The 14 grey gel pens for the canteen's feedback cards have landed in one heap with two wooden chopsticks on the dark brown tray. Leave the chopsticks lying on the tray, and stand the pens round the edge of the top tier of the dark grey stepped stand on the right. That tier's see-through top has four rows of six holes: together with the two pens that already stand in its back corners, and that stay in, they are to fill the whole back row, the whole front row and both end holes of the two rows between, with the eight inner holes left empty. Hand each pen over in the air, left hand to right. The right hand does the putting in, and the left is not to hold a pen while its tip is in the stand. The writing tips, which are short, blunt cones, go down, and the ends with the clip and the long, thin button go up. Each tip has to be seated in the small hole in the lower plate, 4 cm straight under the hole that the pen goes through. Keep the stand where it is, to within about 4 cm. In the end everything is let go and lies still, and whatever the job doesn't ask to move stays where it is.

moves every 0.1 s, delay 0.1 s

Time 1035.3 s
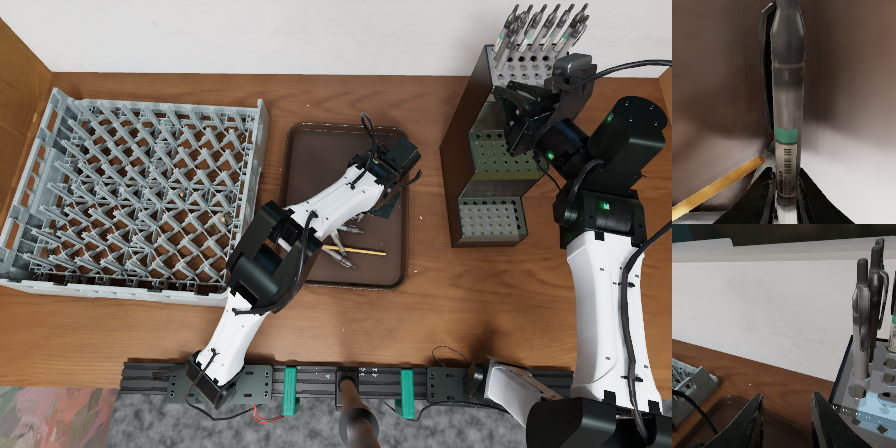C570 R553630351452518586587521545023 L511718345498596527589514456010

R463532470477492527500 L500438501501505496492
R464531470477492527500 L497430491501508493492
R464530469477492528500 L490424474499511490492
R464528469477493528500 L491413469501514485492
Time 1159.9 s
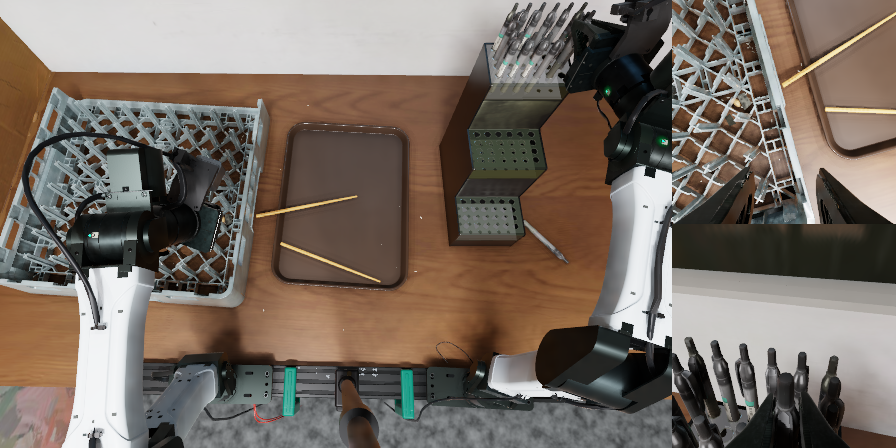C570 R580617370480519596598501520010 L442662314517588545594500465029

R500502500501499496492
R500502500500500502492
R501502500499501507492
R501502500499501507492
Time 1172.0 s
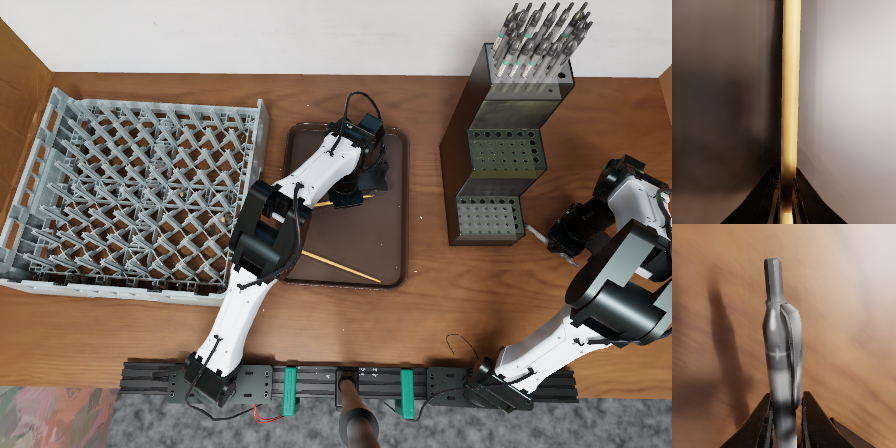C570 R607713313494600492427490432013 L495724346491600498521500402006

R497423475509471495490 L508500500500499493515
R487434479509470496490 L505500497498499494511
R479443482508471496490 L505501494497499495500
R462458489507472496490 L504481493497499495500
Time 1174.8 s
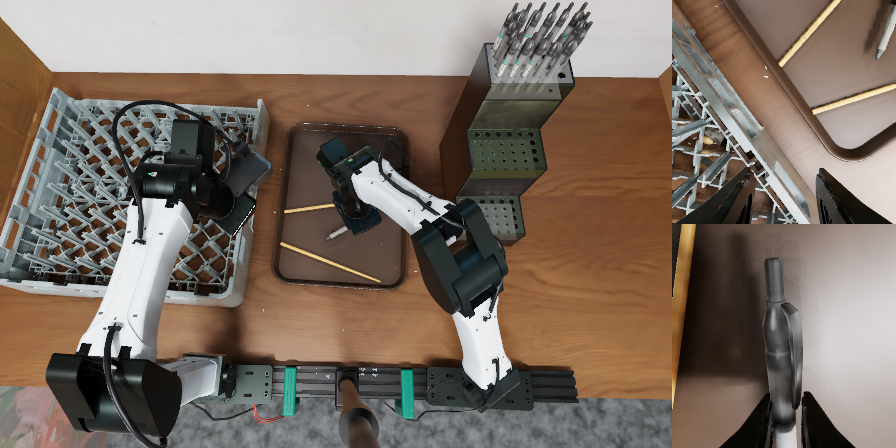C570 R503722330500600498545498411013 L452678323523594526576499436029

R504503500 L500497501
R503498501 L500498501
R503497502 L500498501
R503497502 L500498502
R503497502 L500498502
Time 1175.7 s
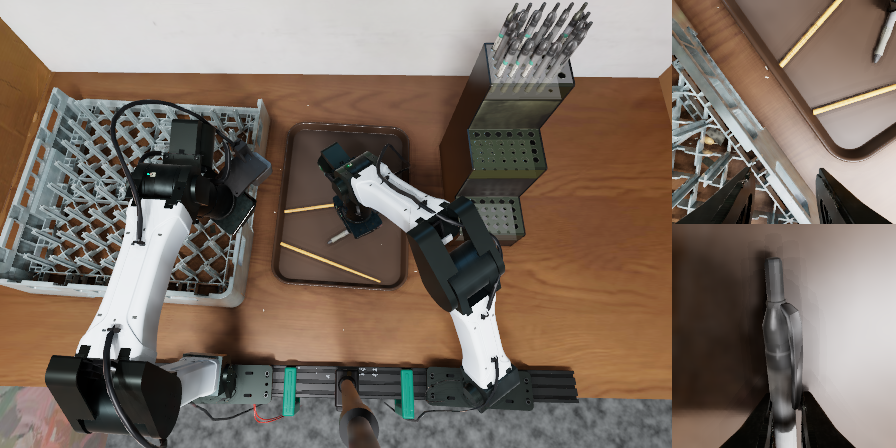C570 R503725329501600497547497412013 L452677324523594527576500436029

R502496502
R501496501
R501496501
R500496501
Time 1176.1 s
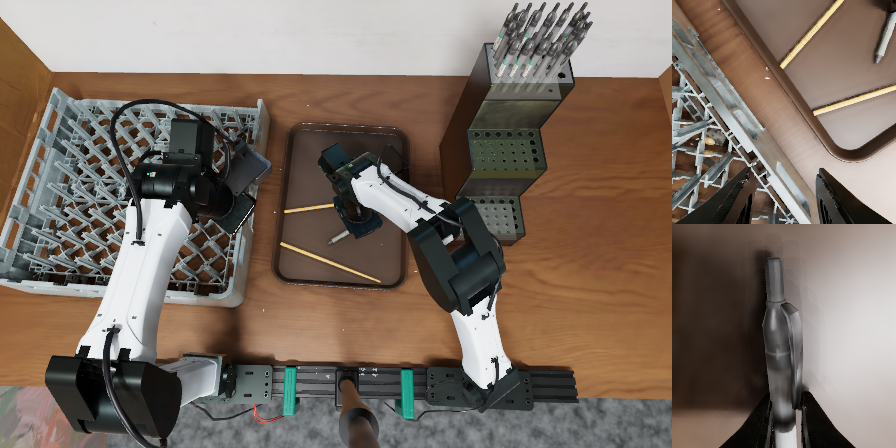C570 R504725329501600497548497412013 L452677324523594527576500436029

R499497501
R499497501
R498497501
R498497501500501501514
R498497501500501501513
R498498501500501501510
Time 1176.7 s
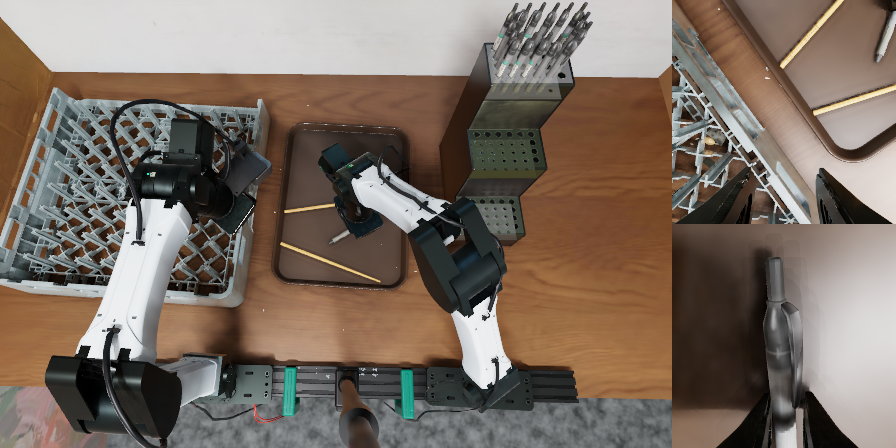C570 R504725329502600498548497412019 L452677324523594527576500436029

R498498501
R498498501
R498499501
R498499501
R498499501
R498480501
R499461501
R501451502506498505500
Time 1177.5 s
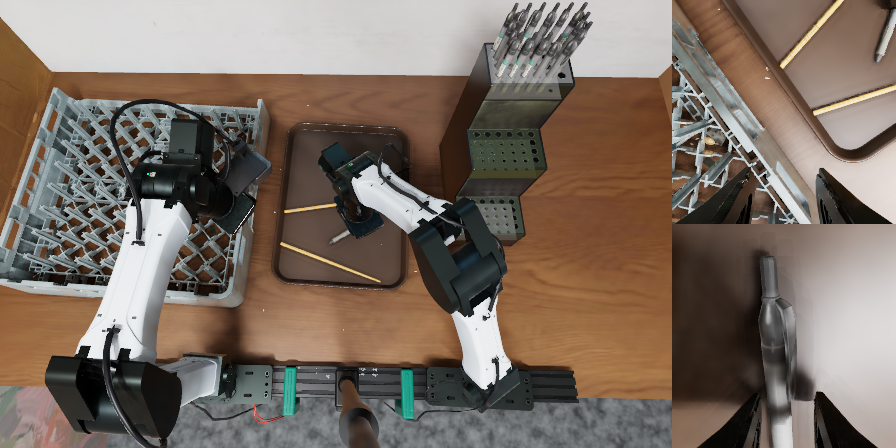C570 R505722328502600496547496412024 L452677324523594527576500436029

R503452503512495508500
R514464495516492510500
R524479489517489510500
R531488484516488509500
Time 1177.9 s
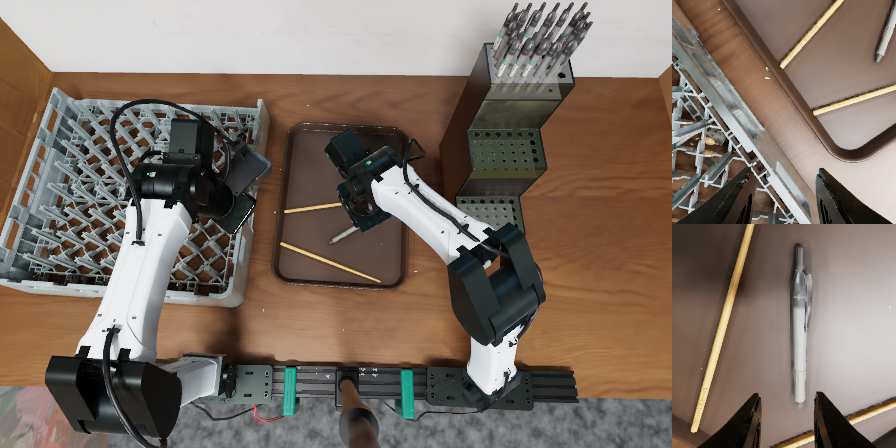C570 R505705330490599514549517415024 L452677324523594527576500436029

R531489484516486509500
R529489484517485509500
R527489483518484509500
R526490483518484509500
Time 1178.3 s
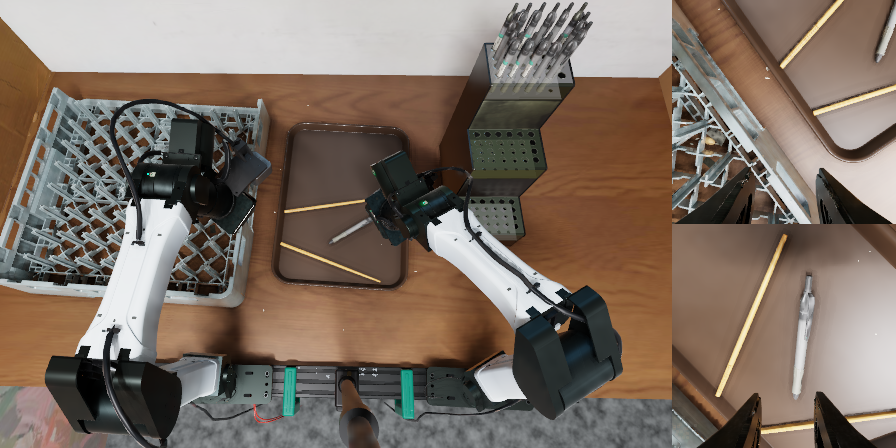C570 R514697326474589537552545427024 L452677324523594527576500436029

R525491482518484509500
R524492482518483509500
R521492482518482509500
R519491482519482509500 L521511501500505500500
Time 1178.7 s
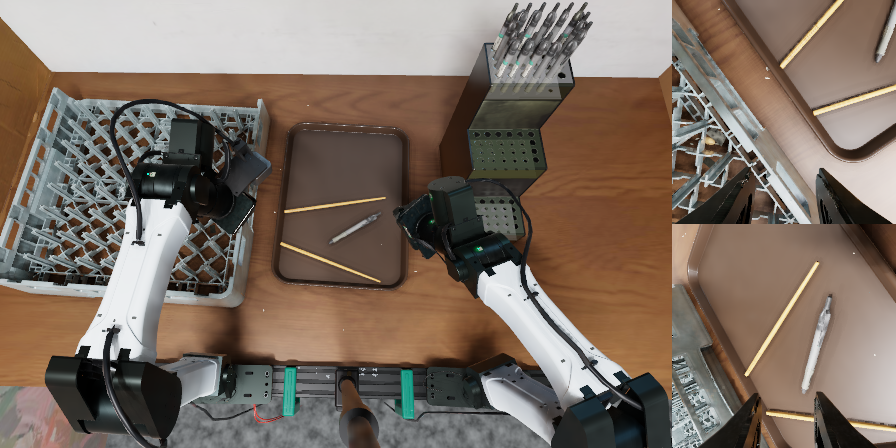C570 R524689323459573555551568448024 L452677324523594527576500436029

R517491481519481510500 L542522501500510500500
R515490480520480511505 L557534500498513501500
R514489480520480511505 L559547494493512502500
R512488479520479512500 L557553494491511504500
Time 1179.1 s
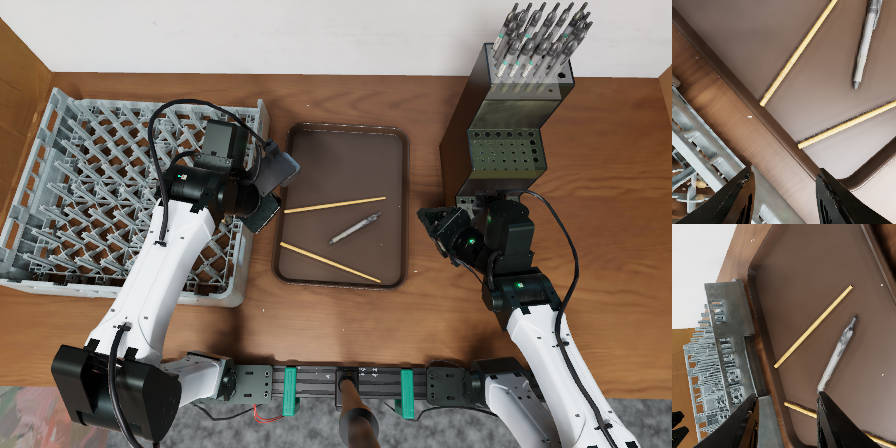C570 R533682320446552566546584472027 L466679326528591529566503425029

R510486478521478513500 L556553494491510504500
R509486477522477513500 L555552494493510505500
R508485475522477514500 L555551494493510505500
R501492478514481511500 L534537495495506504500
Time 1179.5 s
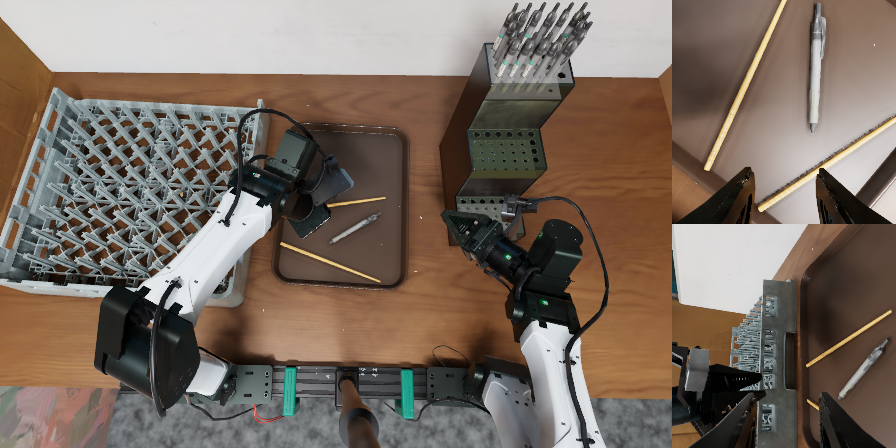C570 R542674317433526570538592502028 L487692325530593520553501415029

R493502481504485508500 L515522498497501503500
R491508486499489505500 L503508502
R495509492499493503500 L501507503
R498510495499496501500 L501507502
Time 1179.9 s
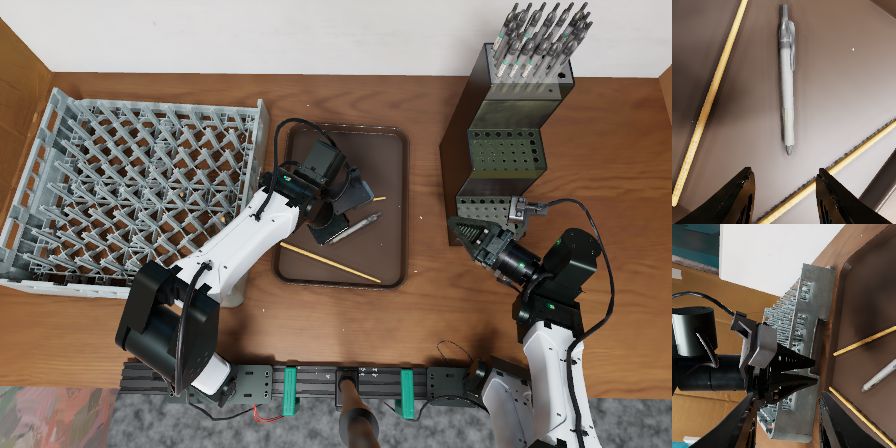C570 R541670313424515563531594515028 L492698324529594516549500413029

R499510497498498501500 L501506502
R500509498 L500507501
R500506499 L501506500
R500503500 L501505499
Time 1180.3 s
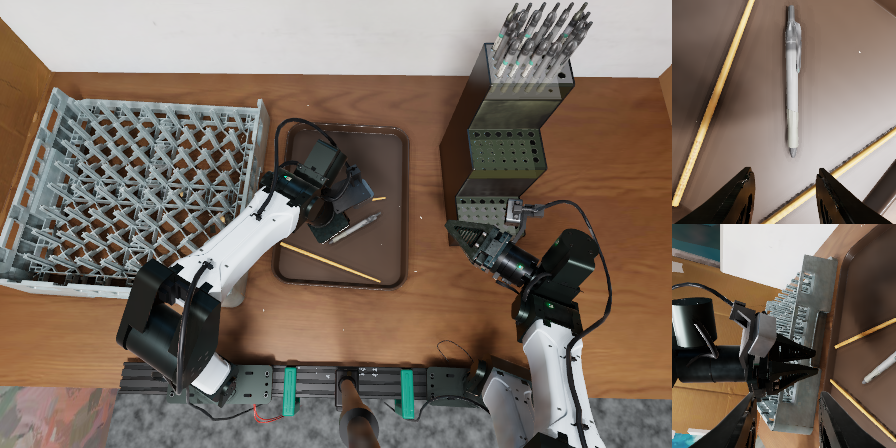C570 R541672312422515561529595515028 L492699324528594517550500414029

L501502499
hold
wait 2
L507514503495500508500
L514528506491499516500
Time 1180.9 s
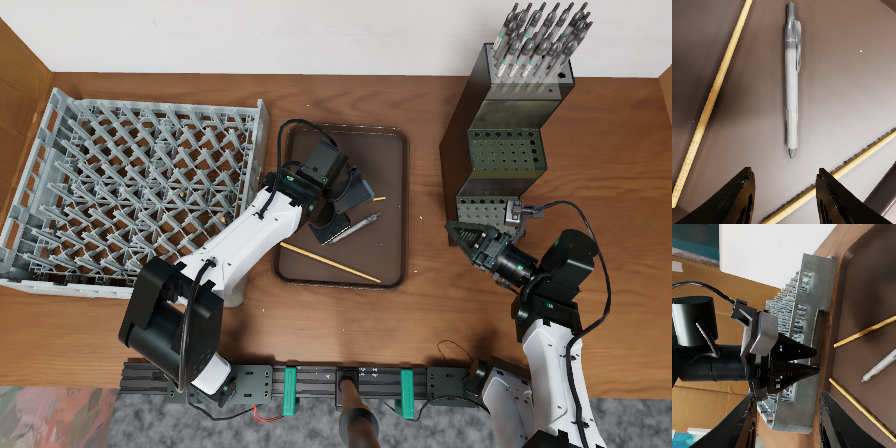C570 R541673312422515561529595515028 L493699325527595516550500414029

L517539508489497521495
L514540510491496522495
L507533510495496515500
L502528510499496509500
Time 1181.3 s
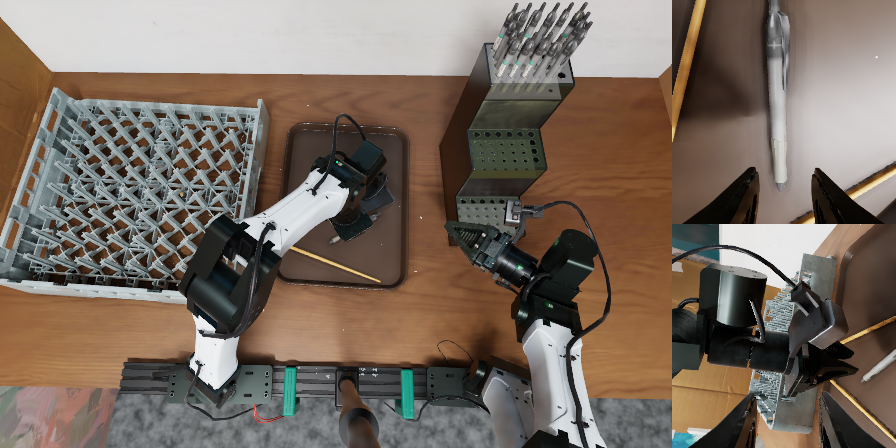C570 R541673312422515561529595515028 L500713326508600503550499413025

L497515505501497504500
L497506503501498502500
L498500502
L498500500
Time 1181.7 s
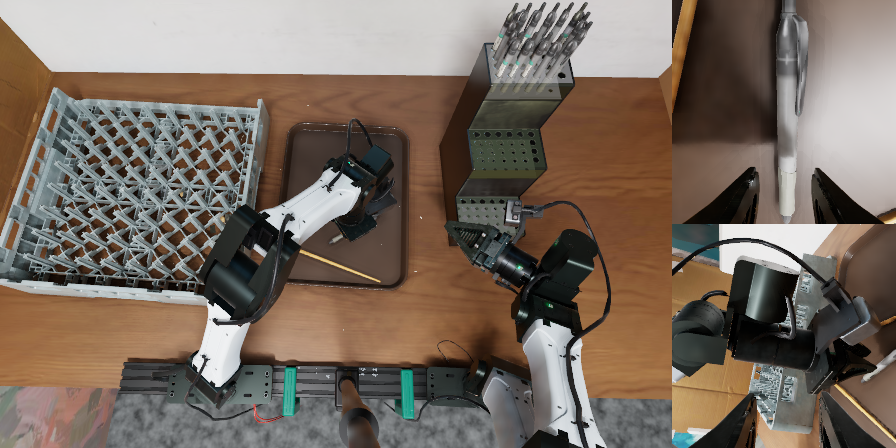C570 R541673312422515561529595515028 L500718328502600503552501415025

L498500500
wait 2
L497504499499500502500
L495509499498499502500
L495512498497499503500
L494514497496499503500
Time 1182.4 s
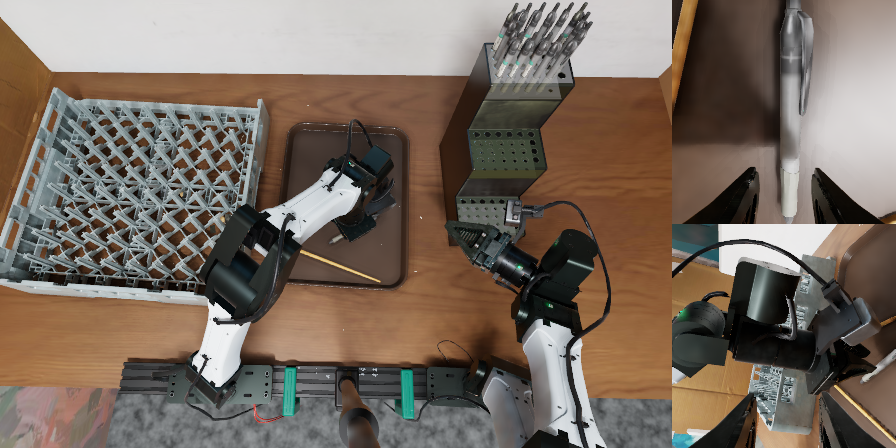C570 R541673312422515561529594514028 L500719328501600503552502415025

L495513497496499503500
L496511498497500502500
L497509499
L497507499498500501500
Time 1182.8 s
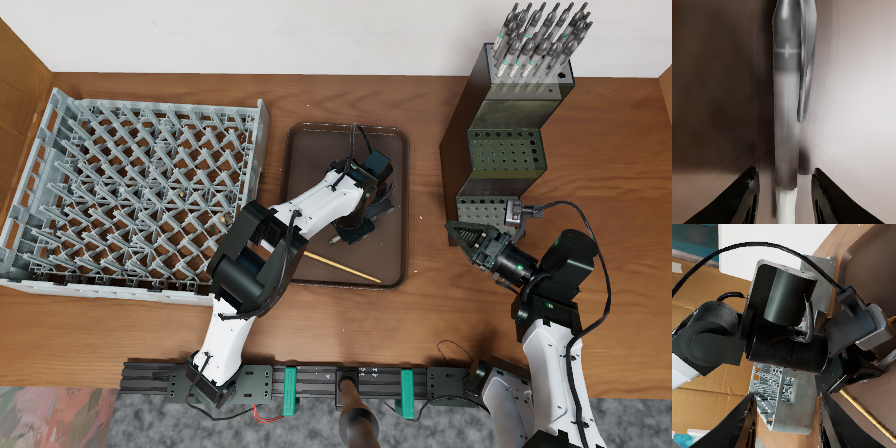C570 R541673312422515561529595514028 L499723327498600499553500415025

L496505499
L497505499
L497503500
L498502500
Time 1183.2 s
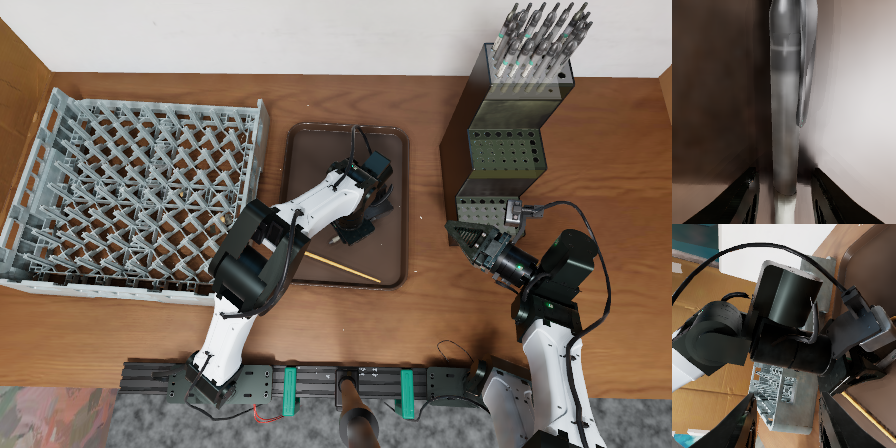C570 R541673312422515561529595514028 L499724326497600499553500415025

L498502500
L497502500
L498502500
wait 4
L499501500499500500475
L499501500500500500475
L499501501500500501491
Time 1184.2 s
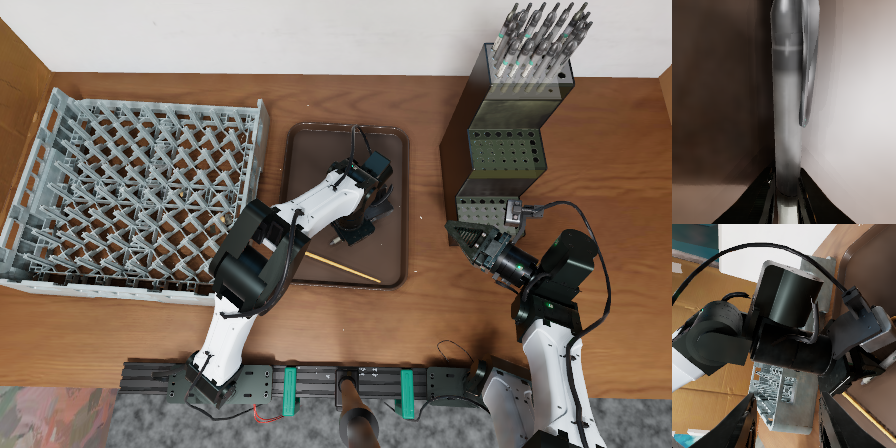C570 R541673312422515561529595514028 L499724326498600498553499415010

L499501500500500501491
L499501500500500501491
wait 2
L501489503503500498491
L504476506506500496491
L505462508508500495491
L507449510510500493491
L508426508511498490491
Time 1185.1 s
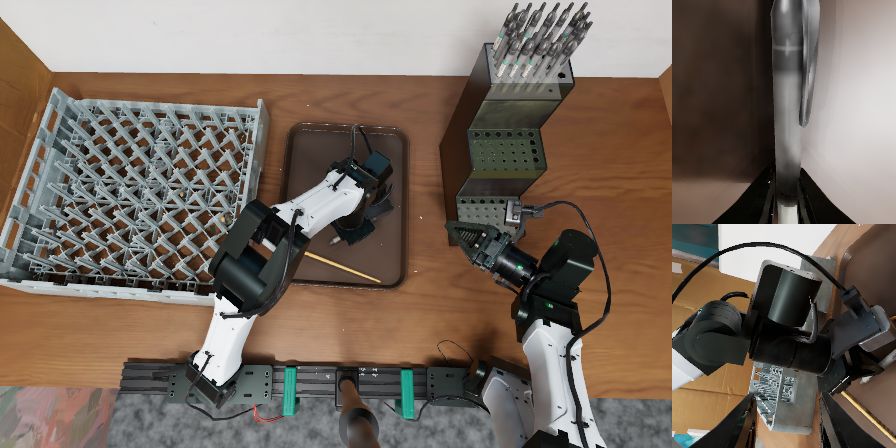C570 R541673312422515561529595514028 L499723326498600499553500415010

L509410506510495488491
L509402502510491485491
L509402500510487482491
R486487508 L508405494508485480491
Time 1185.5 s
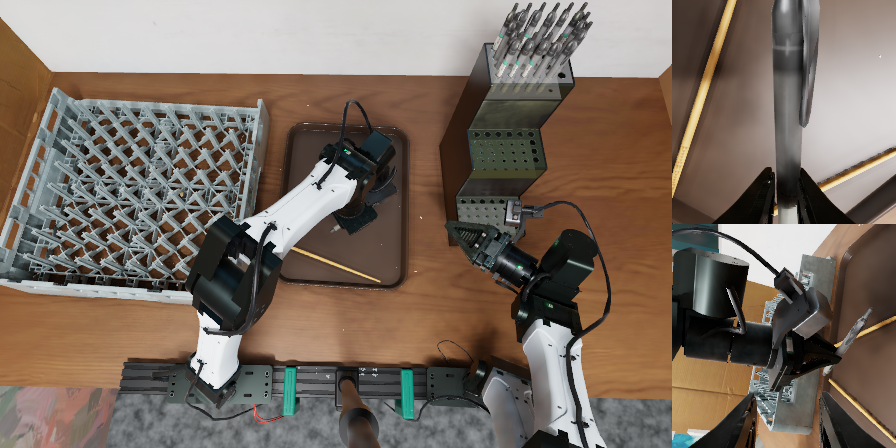C570 R541673312422515561529595514028 L499701327503600506555503417010

R471474516499500501500 L507406491507484479491
R462464523498501502500 L507406489506484479491
R464455530498505503500 L507406488506484479491
R467459534498507502505 L506431491505488483491
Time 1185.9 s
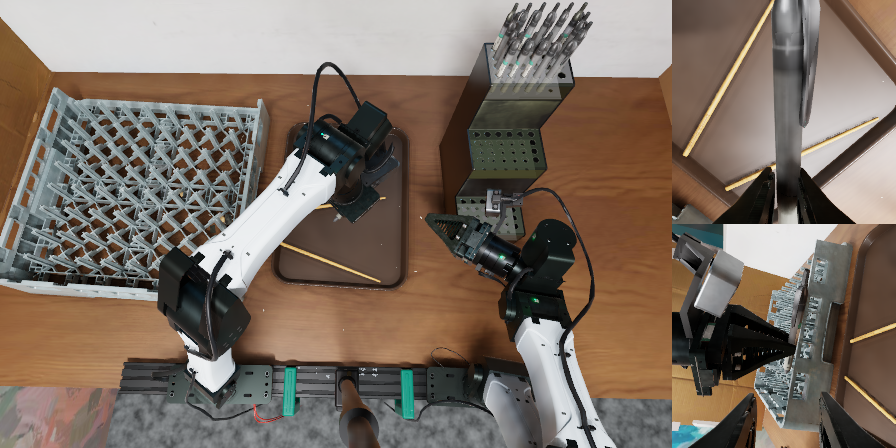C570 R530667315419515556528595516028 L501676325516598512567499425010

R469467535498508502505 L504456493503492487491
R473480536499508502500 L501476492501495491491
R475488535500507501500 L500482493500497493491
R486493526500507501500 L500482493501498494491
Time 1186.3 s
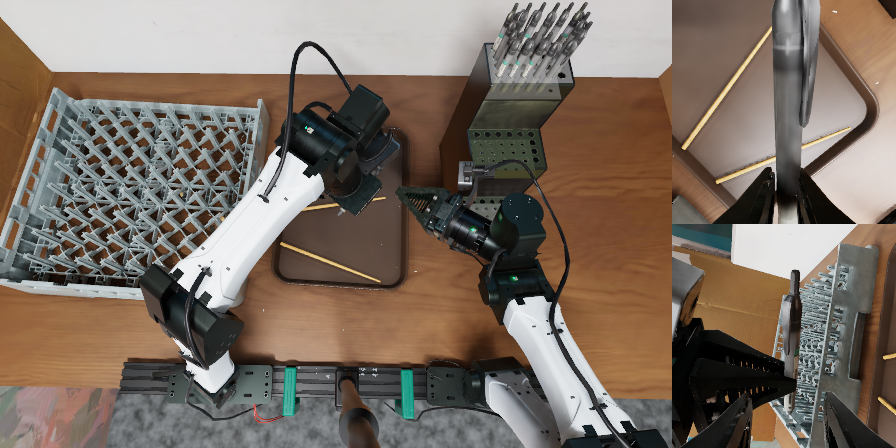C570 R518660324419515557527595514033 L502667325522596516572495430010

R495491517501506500500 L500482494501498494491
R500486511502504500500 L499483494502499495491
R500485509503502501500 L499486496502499496491
R499486507 L500492498
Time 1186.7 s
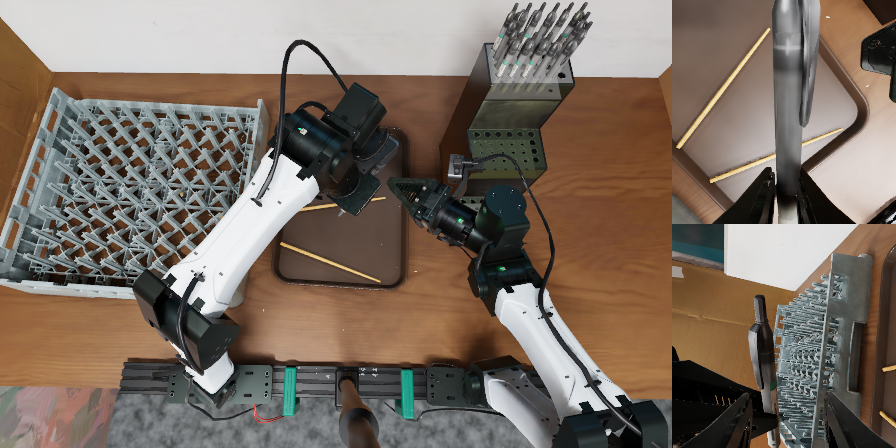C570 R515661327422516560528595511033 L502663324526595517572492431010

R499489506
R499490504 L501502501
R499493503 L500502501
R499497501 L500502501
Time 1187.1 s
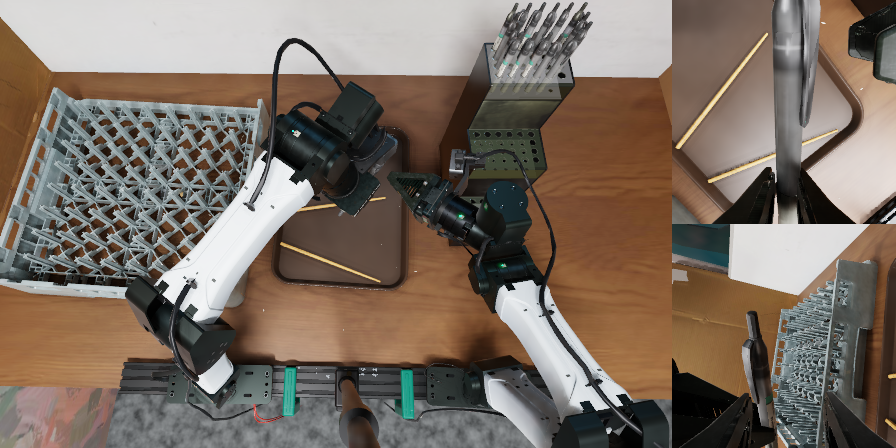C570 R515659329422515561528595512033 L501662323527595518573492432010

L500502501
L500502501
L500502501
L500502501
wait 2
L505503497500502500491
L510504492500504500491
L514505488500505500491
L517506486500506500491
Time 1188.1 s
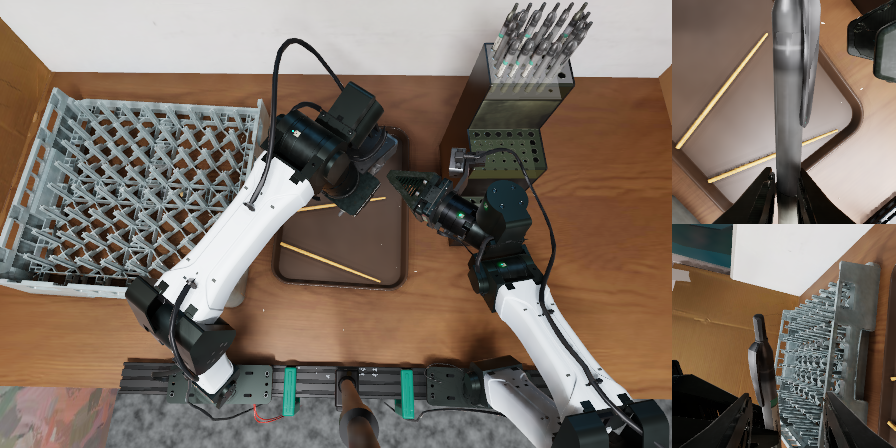C570 R515658329422514561527595512033 L502662323527595518572492431010

L519507484499507501491
L518508483499507501491
L514508486499506501491
L514508486498506500491
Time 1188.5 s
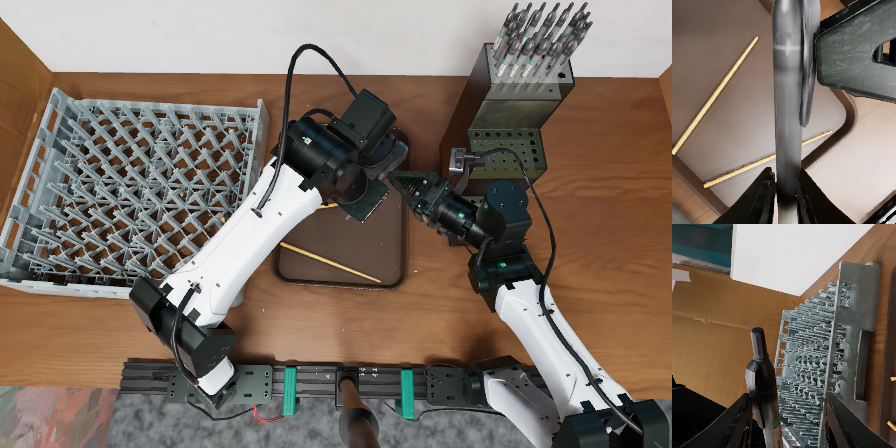C570 R515658329422514561527595513033 L505661321527594519571494429010

L514507486497506499491
L513508486497506499491
L513507487497506499491
L513508487497507499491
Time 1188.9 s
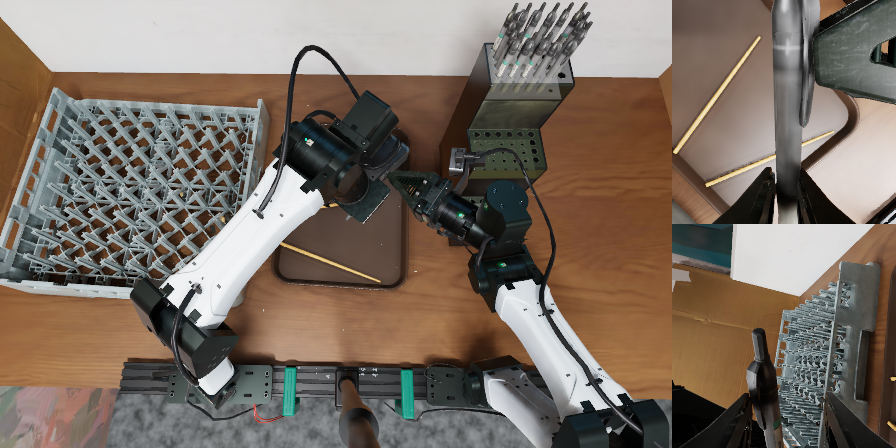C570 R515658329422514561527595513033 L505662321526595519571495430010

L513507487497506499491
L510506489497505499491
L497504502
L492503508501497502491
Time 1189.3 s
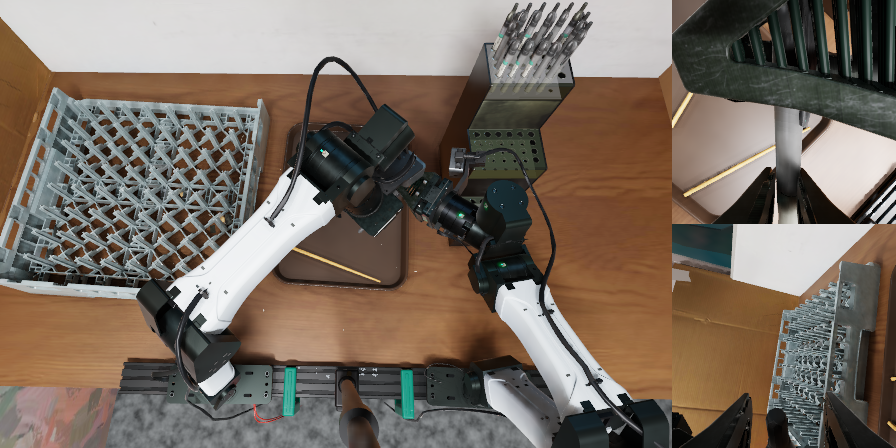C570 R515658329422514561527595513033 L511663315530594513564490424010

L492502508501497502491
L493502508501497502491
L494501506
L496501504
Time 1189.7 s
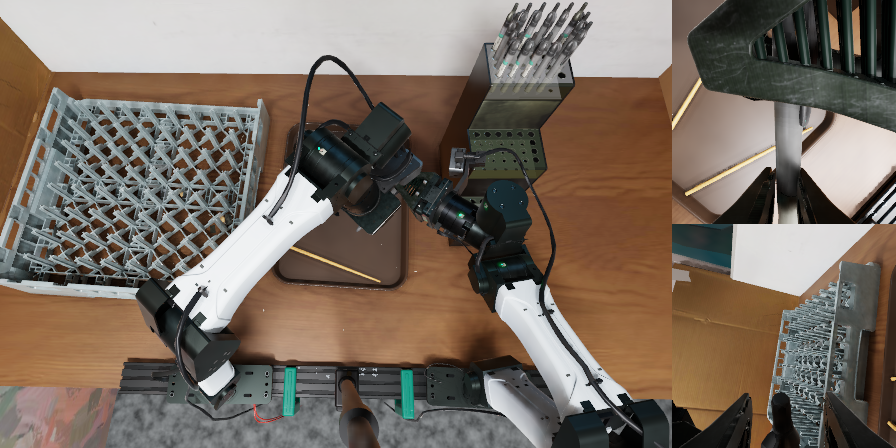C570 R515658329422514561527595513033 L510663316530594513565490425010

L497501503
L498501502
hold
hold
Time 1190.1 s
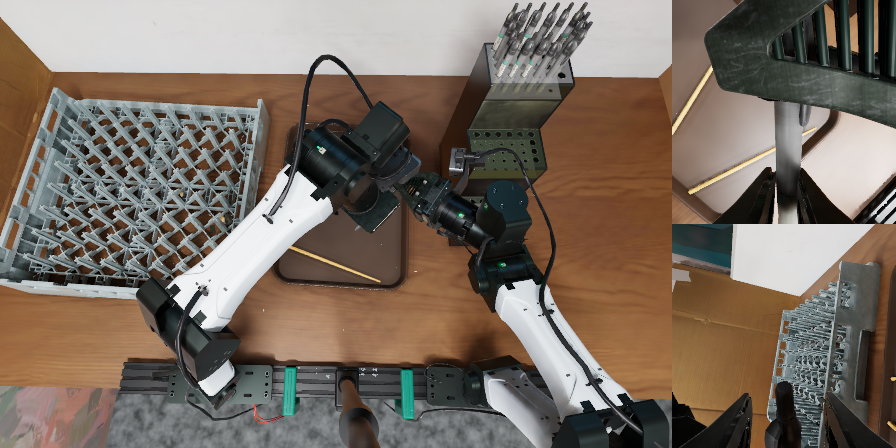C570 R515658329422514561527595513033 L509663317529595514566491425010

hold
hold
R500500500500500499467
R500500500500500499467
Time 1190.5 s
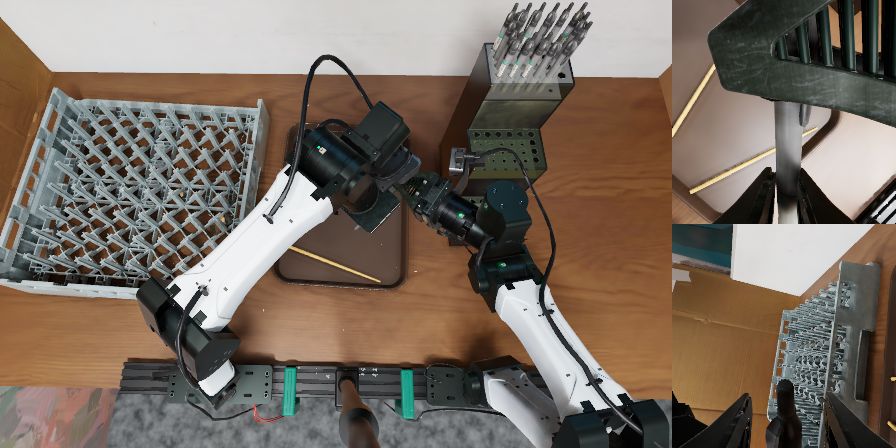C570 R515658329422514561527595513023 L509663317529595514566491425010

R500500500500500500489
R500499500500500500489
R500499500499500500489
hold
hold
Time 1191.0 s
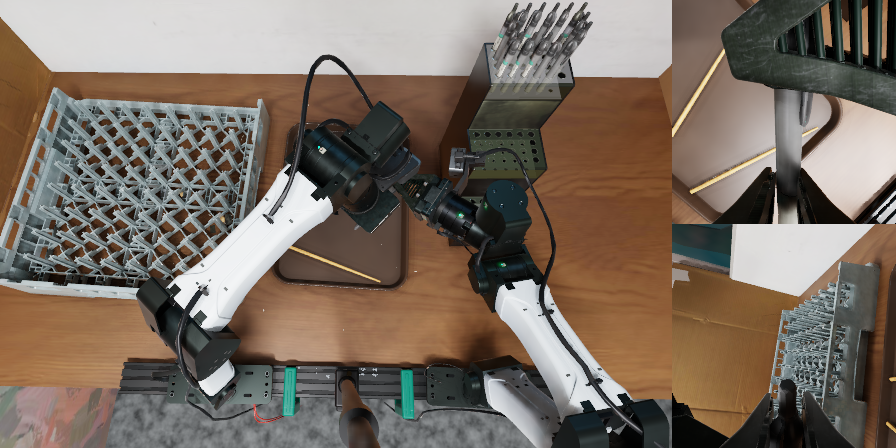C570 R515659329422515561528595513012 L509663317529595515566492425010

hold
hold
L500499500500500500515
L500500500500500500515
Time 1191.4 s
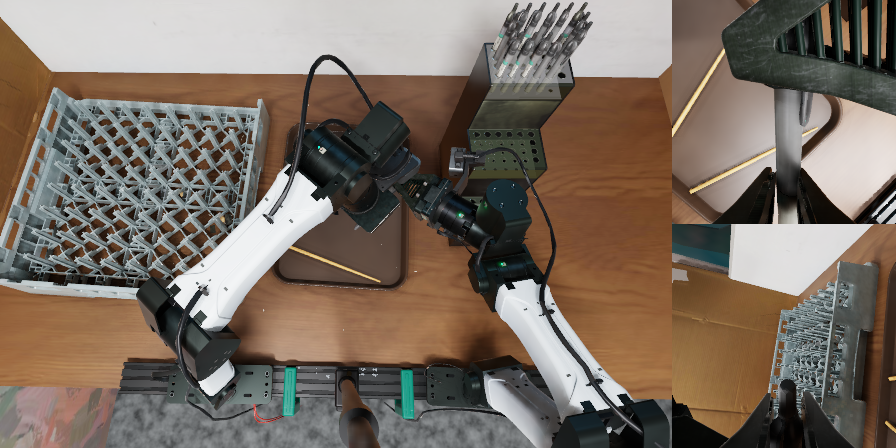C570 R515659329422515561528595512012 L509663317529595514566491425011

L500499500500500500512
hold
hold
hold
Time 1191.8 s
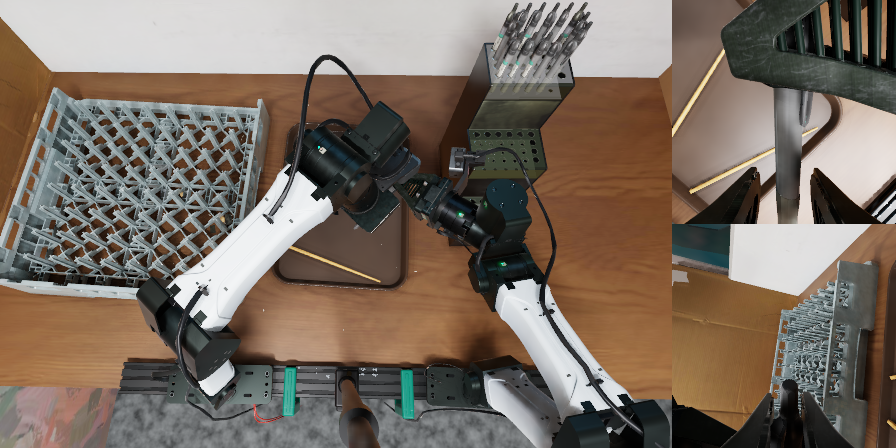C570 R515659329422515561528595511012 L509663317529595514566491425024

L495483497500500500506
L489466494500500500506
R517485506506504492490 L493466499502500498500
R534471511510507484490 L500475504505501496500
R548454516518508477490 L501490503503501498500
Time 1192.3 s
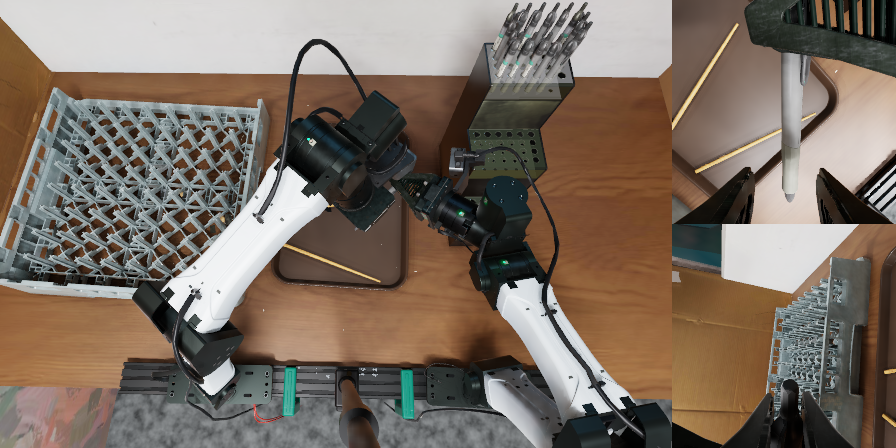C570 R517658330424521561531595507012 L506657315527595513567491426030

R552447518523508474490 L501493501
R552450517524507472490 L500493501
R551455517522507471490 L501493501
R552457518521507470490 L481502499505498498500
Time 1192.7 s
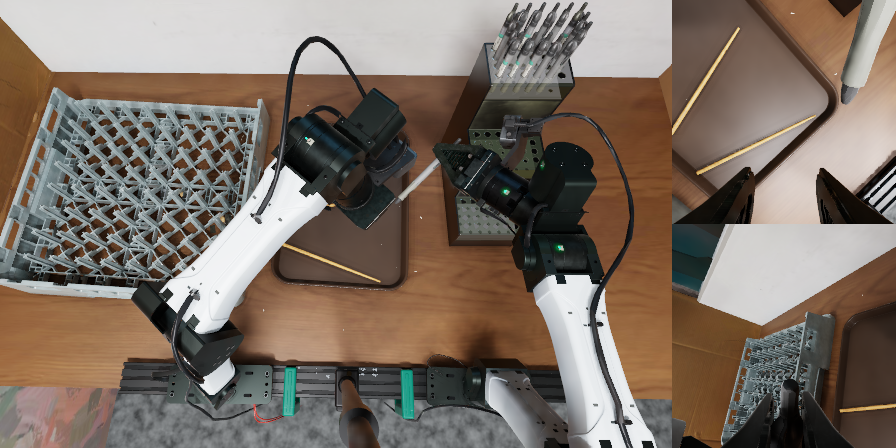C570 R534642335436527572554583516012 L506656315528595514567491426030

R553460520519508469490 L461512497507494498500
R554464521518508469490 L442517491508491498500
R555464521517509469490 L438514488509490497500
R556464521516509469490 L438515488510491498500
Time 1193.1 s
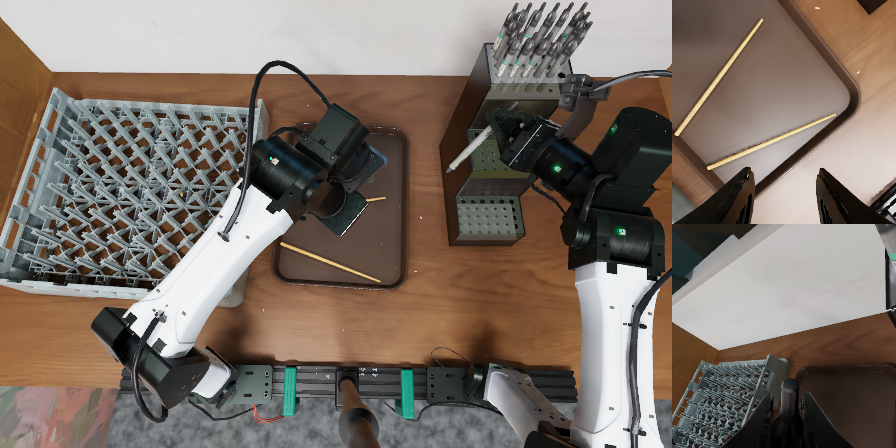C570 R550626340451529582576561524012 L494661315529593522572494431030

R556465521515509470490 L440520489509491499500
R557465520515510470490 L441523489508491499500
R557466520514510470490 L442524489508491499500
R555469521512510471490 L463516490505496499500
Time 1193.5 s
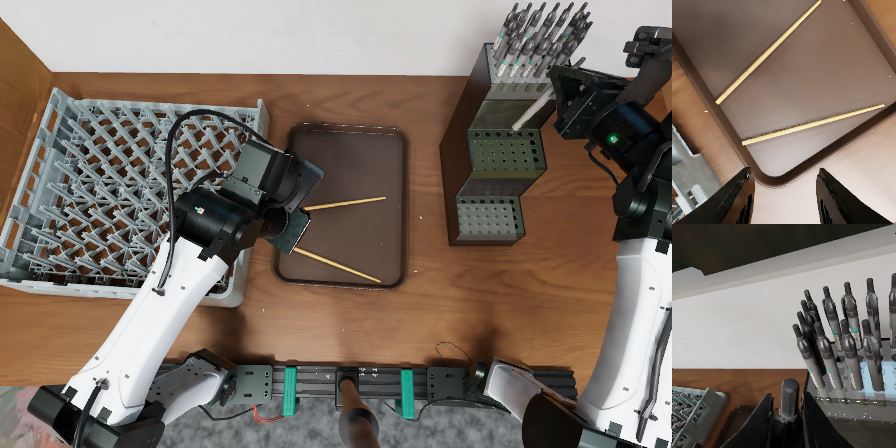C570 R567611346468525592592532524012 L473666314528589536581498441030

R554472523511510473490 L484509492
R540497534507508480490 L500505495501503499500
R527519546503505487490 L502505496
R516532547499503494490 L502505495
